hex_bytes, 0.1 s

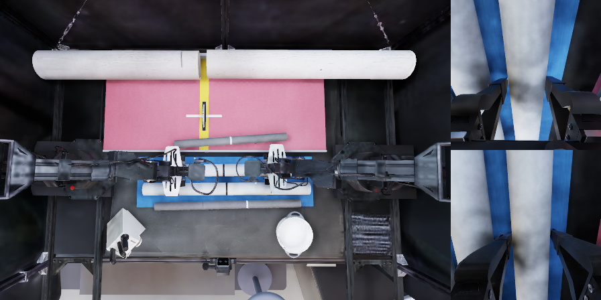R 145 837 2, -24 97 0, 0 0 100, 44. L -141 835 -3, 26 97 0, 0 1 100, 45. Camera 861, 1 100 8, 100 -1 0

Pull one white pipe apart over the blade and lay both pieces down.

81E8017E68018177FFFFF7DF8027E88017E680EFFF
